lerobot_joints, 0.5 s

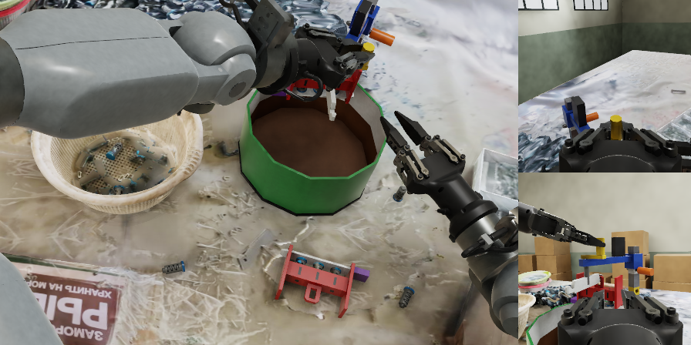R joints -11 18 -62 119 57 27 33, 544 -144 190, 91 42 1, 42 -91 0, 27. L joints 130 59 -82 -93 -102 -5 7, 605 -94 263, 46 -82 -34, -87 -49 0, 16. Camera 9 197 851, 55 -17 -82, -9 -99 14
{"right_j1.pos": -11.1, "right_j2.pos": 18.4, "right_j3.pos": -61.5, "right_j4.pos": 119.2, "right_j5.pos": 56.7, "right_j6.pos": 27.3, "right_j7.pos": 32.8, "right_grip.pos": 30, "left_j1.pos": 129.6, "left_j2.pos": 59.1, "left_j3.pos": -82.2, "left_j4.pos": -92.8, "left_j5.pos": -102.3, "left_j6.pos": -4.7, "left_j7.pos": 6.5, "left_grip.pos": 18}

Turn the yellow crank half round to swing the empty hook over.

{"right_j1.pos": -11.1, "right_j2.pos": 18.4, "right_j3.pos": -61.5, "right_j4.pos": 119.2, "right_j5.pos": 56.7, "right_j6.pos": 27.3, "right_j7.pos": 32.8, "right_grip.pos": 31, "left_j1.pos": 130.0, "left_j2.pos": 59.7, "left_j3.pos": -82.3, "left_j4.pos": -91.0, "left_j5.pos": -102.6, "left_j6.pos": -4.3, "left_j7.pos": 7.6, "left_grip.pos": 0}
